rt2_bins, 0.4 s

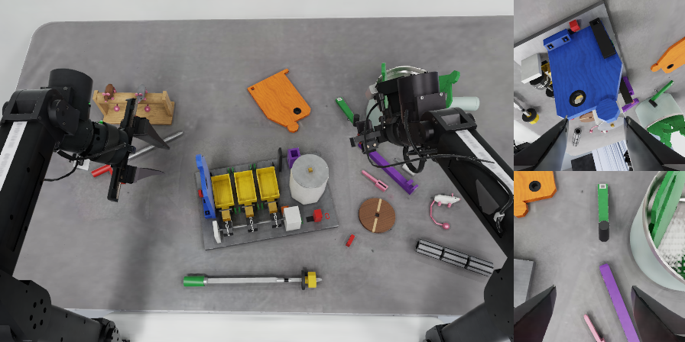R 423 -211 129, 48 19 -86, 31 -95 -4, 56. L 319 200 209, 13 -59 -80, 96 -14 26, 40. Camera -1 2 866, 41 4 -91, 2 -100 -3

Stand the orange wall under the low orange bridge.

0 152 162 109 124 134 143 92 123 140 132 150 110 104 139
